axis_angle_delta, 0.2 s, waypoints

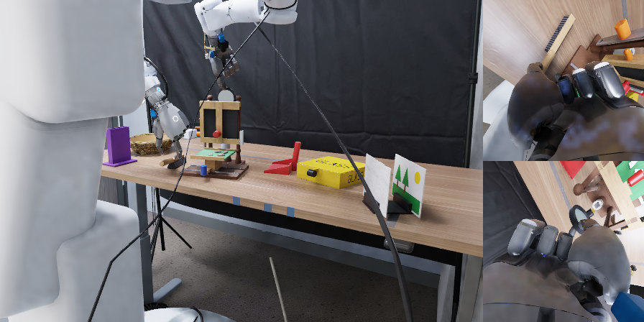R 600 113 281, 6 -31 -95, -97 -26 2, 9, tips -42 -157 231, -40 -172 231, -20 -146 137, 1 -147 132, 19 -153 122. L 398 213 67, 30 38 -88, 27 -91 -30, 41, tips -38 145 234, -36 194 235, -8 146 136, 12 148 131, 31 154 121. Camera -554 -615 336, 85 48 -23, 50 -87 1

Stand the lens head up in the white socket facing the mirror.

right position: -0.6 0.1 -1.3; rotation: -0.67 0.70 0.25 1.8; gripper: 0.0; thumb: 0.0 0.0 0.0; index: 0.0 0.0 0.0
left position: 0.0 0.1 0.0; rotation: 0.84 0.17 -0.51 0.2; gripper: 4.4; index: 0.0 0.0 0.0; middle: 0.0 0.0 0.0; ring: 0.0 0.0 0.0
